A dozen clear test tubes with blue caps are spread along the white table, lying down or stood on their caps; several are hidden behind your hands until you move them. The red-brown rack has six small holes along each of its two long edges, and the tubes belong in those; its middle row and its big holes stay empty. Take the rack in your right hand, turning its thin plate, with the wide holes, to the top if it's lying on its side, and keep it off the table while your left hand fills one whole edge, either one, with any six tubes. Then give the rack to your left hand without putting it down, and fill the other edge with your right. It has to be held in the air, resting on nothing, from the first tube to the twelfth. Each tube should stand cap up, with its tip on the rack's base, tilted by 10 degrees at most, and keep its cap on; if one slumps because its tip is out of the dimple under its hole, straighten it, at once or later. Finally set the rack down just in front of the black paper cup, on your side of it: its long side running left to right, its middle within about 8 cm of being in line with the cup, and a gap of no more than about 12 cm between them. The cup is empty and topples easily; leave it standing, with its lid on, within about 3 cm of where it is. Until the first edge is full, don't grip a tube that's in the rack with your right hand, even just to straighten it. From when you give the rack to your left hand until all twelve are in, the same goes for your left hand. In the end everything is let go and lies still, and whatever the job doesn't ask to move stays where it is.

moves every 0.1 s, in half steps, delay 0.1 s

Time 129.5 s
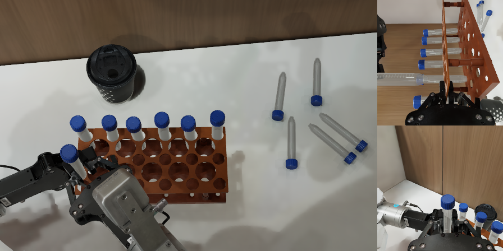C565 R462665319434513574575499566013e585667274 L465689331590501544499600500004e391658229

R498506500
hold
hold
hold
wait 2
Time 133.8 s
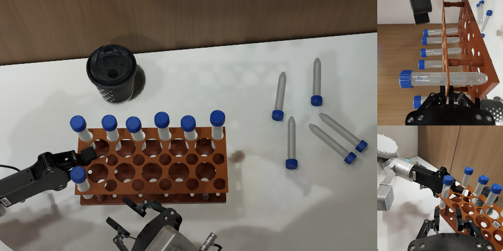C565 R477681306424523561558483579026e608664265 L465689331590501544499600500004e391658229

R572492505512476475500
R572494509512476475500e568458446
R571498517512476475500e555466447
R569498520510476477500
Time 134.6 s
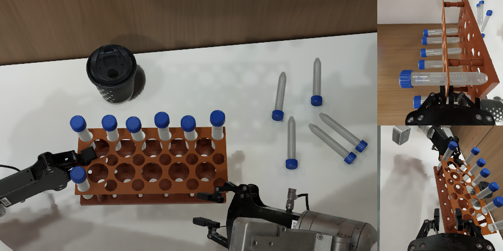C565 R504681308418546533512457590026e629647249 L465689331590501544499600500004e391658229

R562508538512476475500
R562508540510478475500
R558510540510476475500
R553512541512476477500
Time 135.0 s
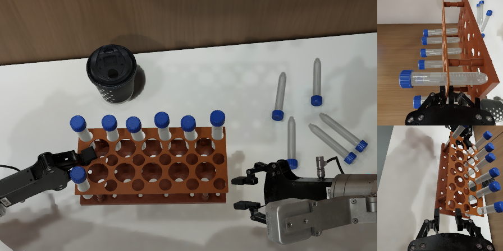C565 R519684315423561520483451585026e629644249 L465689331590501544499600500004e391658229

R551514545510476477500e480498527
R549516545510476475500e474498532
R545520547510476477500
R543524545510474475500
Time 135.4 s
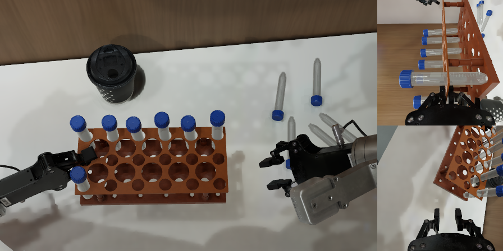C565 R528687323431571512461450577026e625642254 L465689331590501544499600500004e391658229

R541526549510476475500
R537526548510476477500
R535532548510474475500
R533534548510474475500
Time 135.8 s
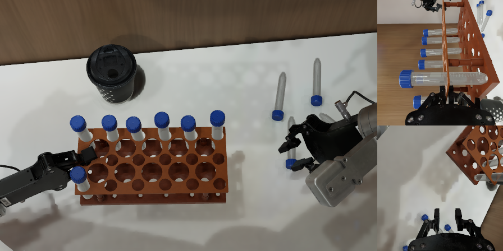C565 R538695333445584504436455562026e616640263 L465689331590501544499600500004e391658229

R527540548510476475500e441474540
R523544548510476475500e437474538
R519546543510474475500
R516552539510476475500
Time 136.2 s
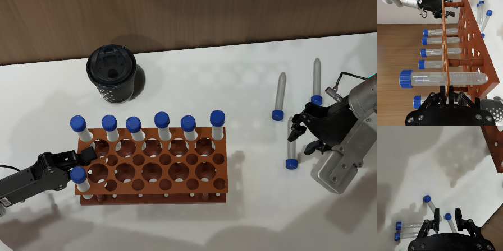C565 R543702341459591501420463547026e605638270 L465689331590501544499600500004e391658229

R510562531508476474500
R504564526508474474500e430500528
R501560520508476476500e438498522
R505548516507480478500
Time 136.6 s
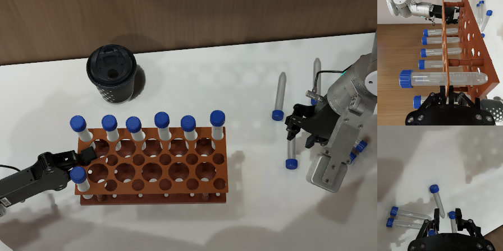C565 R546716348478597502406478527026e592639276 L465689331590501544499600500004e391658229

R501538512507484484500
R500526504503492490500
R498520500501492492500
R498522502503492492500
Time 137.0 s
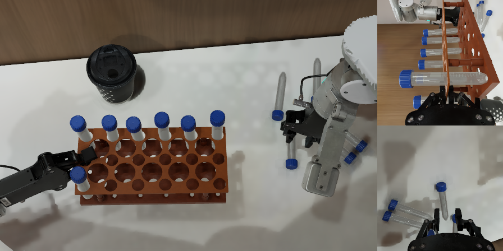C565 R546721350485599503403485519026e587640277 L465689331590501544499600500004e391658229

R496524500503492492500
R498520500502492494500
R496518500502492494500e486496503
R498516500500494494500e484496503
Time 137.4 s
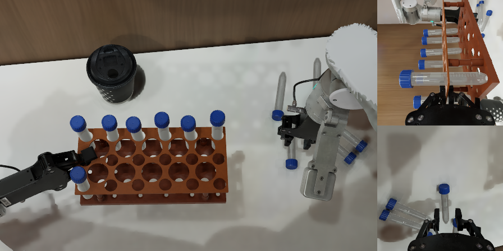C565 R546726350490599504401490513026e584641278 L465689331590501544499600500004e391658229

R500512502502494494500
R498510504502496496500
R498508500
R498504500
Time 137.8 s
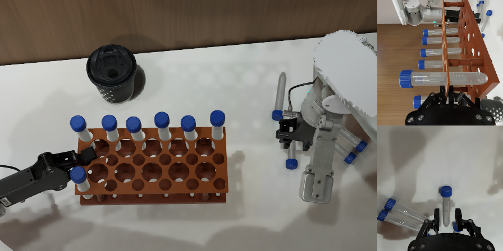C565 R546727350493600505401493510026e582641278 L465689331590501544499600500004e391658229

hold
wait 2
R498516500
R498530500
R498536498
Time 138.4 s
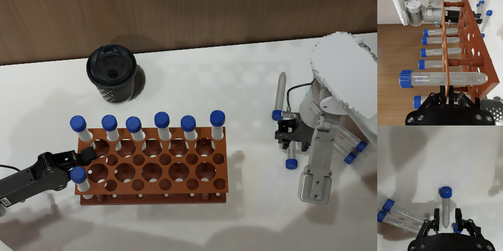C565 R546729351493600505401493510026e582642279 L465689331590501544499600500004e391658229

R498534498
R498528500
R500524500
R500514500500500500474
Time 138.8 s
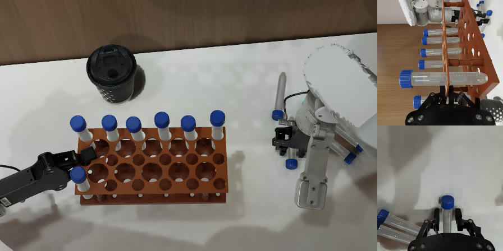C565 R546736350493600505401493510026e580646279 L465689331590501544499600500004e391658229

R500504500500500500474
R498500502500500500486
R498500502500500500488
R498500500500500500488
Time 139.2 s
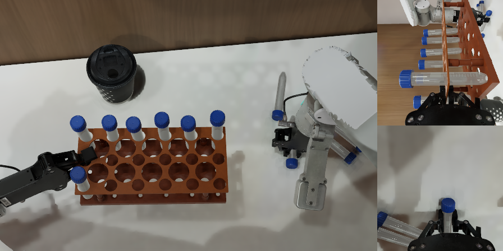C565 R546737351493600505401493510013e580647279 L465689331590501544499600500004e391658229

R500500498500500500488
R500486500
R502470502
R500446504
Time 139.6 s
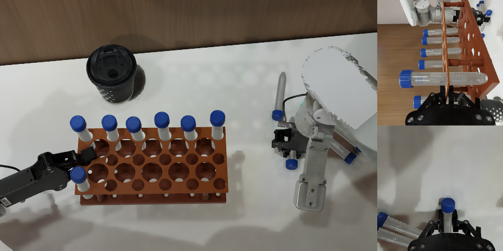C565 R546736350494600505401493510013e580646279 L465689331590501544499600500004e391658229

R500432502
R498454504
R498482504
hold
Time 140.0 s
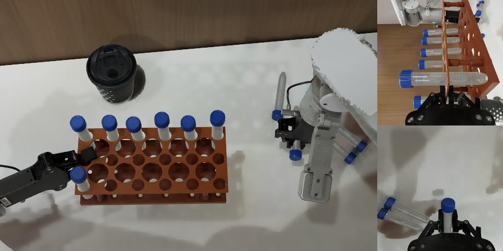C565 R546726350494600505401493510013e582641278 L465689331590501544499600500004e391658229

hold
R496472498495510510490
R492444494491520521490
R492428495490526525490
R487428491488526525490
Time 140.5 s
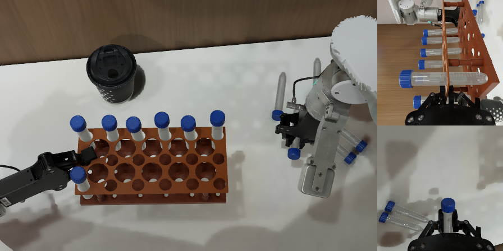C565 R544720349484599501403484520013e584639278 L465689331590501544499600500004e391658229

R479432487488524525490
R477436485488524525490
R475438478488524525490e533462484
R473440476488524525490e535458480
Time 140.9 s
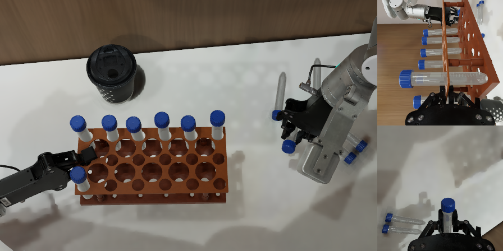C565 R538705344463593495415468541013e592634275 L465689331590501544499600500004e391658229

R477442477489524521490
R472444474488524523490
R466442472488524525490
R466442472488524527490
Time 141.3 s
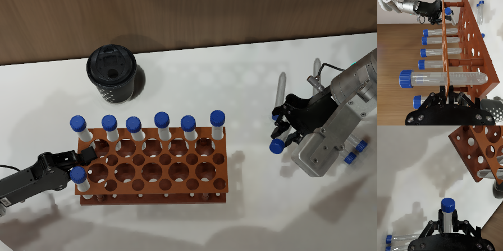C565 R533696339449586495428460557013e599629271 L465689331590501544499600500004e391658229

R464446470488524525490
R464448470488524525490e540480470
R462448468488522525490e538482470
R466450470488524523490
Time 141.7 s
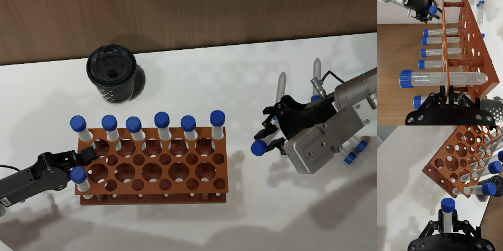C565 R524684332431573499451454574013e609626265 L465689331590501544499600500004e391658229

R462452468488524525490
R458452467488522525490
R458454467488522525490
R456454467488524525490
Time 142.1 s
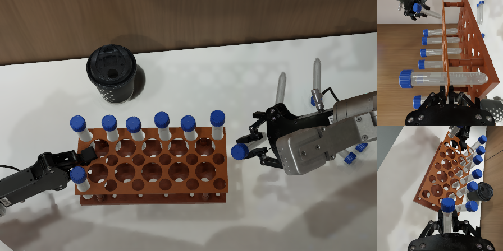C565 R515674326419559506474454585013e617626259 L465689331590501544499600500004e391658229

R456456467488524525490
R452458467488522525490
R450462469488522525490
R450464469486522525490
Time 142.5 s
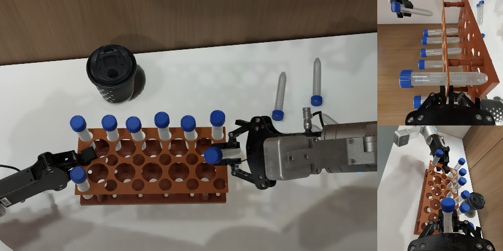C565 R506667321412546516495459591013e621627256 L465689331590501544499600500004e391658229

R448472469486522525490
R444474470486522523490e504526504
R440482474486522523490e495530514
R437486478486522525490
